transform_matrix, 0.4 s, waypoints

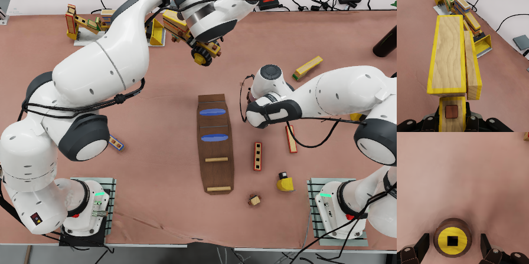R 383 -195 14, -2 -1 -100, -98 -20 2, 74. L 539 69 350, 33 42 -85, 82 -58 4, 32. Camera -49 27 1057, 31 3 -95, 0 -100 -3
right matrix: 0.205 -0.979 -0.018 0.383 -0.979 -0.205 -0.014 -0.195 0.010 0.021 -1.000 0.014; gripper: 0.074
left matrix: 0.474 0.816 0.330 0.539 0.703 -0.577 0.415 0.069 0.529 0.035 -0.848 0.350; gripper: 0.032

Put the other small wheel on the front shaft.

right matrix: 0.213 -0.977 -0.002 0.386 -0.977 -0.213 -0.002 -0.194 0.001 0.003 -1.000 0.014; gripper: 0.073
left matrix: 0.476 0.815 0.330 0.539 0.702 -0.578 0.415 0.069 0.530 0.034 -0.848 0.350; gripper: 0.000
